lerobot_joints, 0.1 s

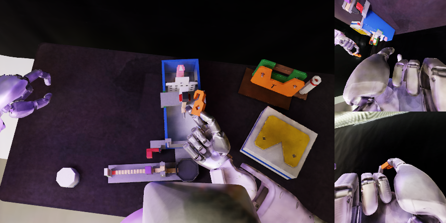R joints 29 -47 36 129 28 -13 17, 386 -6 363, 42 43 80, -33 -75 57, 23, tips -55 -79 195, -49 -107 195, -28 -77 100, -9 -79 93, 10 -87 83. L joints 142 -102 -51 99 -85 7 17, 445 394 285, 34 -51 -79, 94 22 26, 22, tips -48 80 195, -46 109 195, -23 75 103, -3 77 97, 16 85 87. Camera 180 48 1045, 29 2 -96, 8 -100 0
{"right_j1.pos": 29.2, "right_j2.pos": -47.1, "right_j3.pos": 36.2, "right_j4.pos": 128.9, "right_j5.pos": 27.5, "right_j6.pos": -12.8, "right_j7.pos": 16.6, "right_grip.pos": 25, "right_thumb_x.pos": -55.4, "right_thumb_y.pos": -78.9, "right_thumb_z.pos": 195.3, "right_index_x.pos": -49.4, "right_index_y.pos": -107.4, "right_index_z.pos": 195.1, "right_middle_x.pos": -27.7, "right_middle_y.pos": -76.7, "right_middle_z.pos": 99.7, "right_ring_x.pos": -8.8, "right_ring_y.pos": -79.1, "right_ring_z.pos": 93.0, "right_little_x.pos": 9.5, "right_little_y.pos": -86.9, "right_little_z.pos": 82.8, "left_j1.pos": 142.1, "left_j2.pos": -101.9, "left_j3.pos": -51.5, "left_j4.pos": 99.2, "left_j5.pos": -85.2, "left_j6.pos": 7.4, "left_j7.pos": 16.8, "left_grip.pos": 23, "left_thumb_x.pos": -47.6, "left_thumb_y.pos": 80.3, "left_thumb_z.pos": 195.3, "left_index_x.pos": -46.4, "left_index_y.pos": 109.1, "left_index_z.pos": 194.5, "left_middle_x.pos": -22.6, "left_middle_y.pos": 75.4, "left_middle_z.pos": 102.8, "left_ring_x.pos": -2.9, "left_ring_y.pos": 77.3, "left_ring_z.pos": 97.0, "left_little_x.pos": 15.7, "left_little_y.pos": 84.7, "left_little_z.pos": 87.1}

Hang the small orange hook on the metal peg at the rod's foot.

{"right_j1.pos": 25.0, "right_j2.pos": -49.9, "right_j3.pos": 39.9, "right_j4.pos": 131.4, "right_j5.pos": 42.4, "right_j6.pos": -6.1, "right_j7.pos": 10.3, "right_grip.pos": 12, "right_thumb_x.pos": -55.5, "right_thumb_y.pos": -78.9, "right_thumb_z.pos": 195.3, "right_index_x.pos": -49.7, "right_index_y.pos": -108.0, "right_index_z.pos": 195.3, "right_middle_x.pos": -27.7, "right_middle_y.pos": -76.7, "right_middle_z.pos": 99.7, "right_ring_x.pos": -8.8, "right_ring_y.pos": -79.1, "right_ring_z.pos": 93.0, "right_little_x.pos": 9.5, "right_little_y.pos": -86.9, "right_little_z.pos": 82.8, "left_j1.pos": 142.1, "left_j2.pos": -101.9, "left_j3.pos": -51.5, "left_j4.pos": 99.2, "left_j5.pos": -85.2, "left_j6.pos": 7.4, "left_j7.pos": 16.8, "left_grip.pos": 25, "left_thumb_x.pos": -47.6, "left_thumb_y.pos": 80.4, "left_thumb_z.pos": 195.3, "left_index_x.pos": -46.1, "left_index_y.pos": 108.4, "left_index_z.pos": 194.2, "left_middle_x.pos": -22.6, "left_middle_y.pos": 75.4, "left_middle_z.pos": 102.8, "left_ring_x.pos": -3.0, "left_ring_y.pos": 77.3, "left_ring_z.pos": 96.9, "left_little_x.pos": 15.7, "left_little_y.pos": 84.7, "left_little_z.pos": 87.1}
